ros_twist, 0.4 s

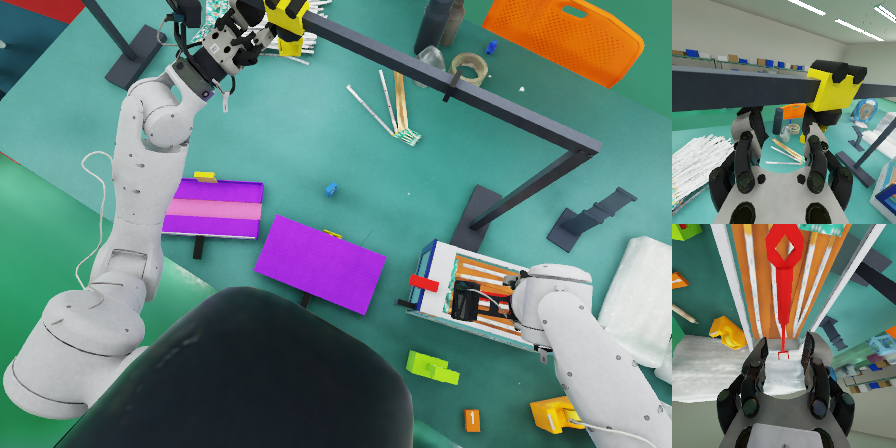R 409 -281 231, 19 -15 -97, 91 40 12, 49. L 556 345 443, 91 -33 24, -37 -91 16, 49. Camera 198 -7 982, 20 12 -97, 52 -85 0

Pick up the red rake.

right_twist: {linear: {x: 0.000, y: 0.003, z: -0.001}, angular: {x: 0.01, y: 0.01, z: 0.00}}
right_gripper: {position: 0.049}
left_twist: {linear: {x: -0.064, y: 0.020, z: -0.021}, angular: {x: 0.00, y: 0.00, z: -0.01}}
left_gripper: {position: 0.050}
